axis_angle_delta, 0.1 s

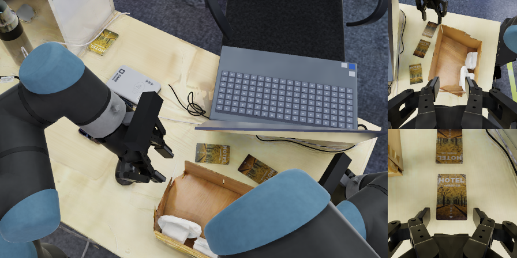R 424 -229 26, 7 43 -90, 99 -17 0, 66. L 266 67 260, 9 -50 -86, -98 -17 0, 40. Camera 12 -120 984, 42 20 -88, 43 -90 0

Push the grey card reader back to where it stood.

right position: -0.1 -0.6 1.5; rotation: 0.62 -0.04 -0.78 0.1; gripper: 6.6
left position: 0.0 0.0 0.0; rotation: -0.94 0.03 0.34 0.1; gripper: 4.0
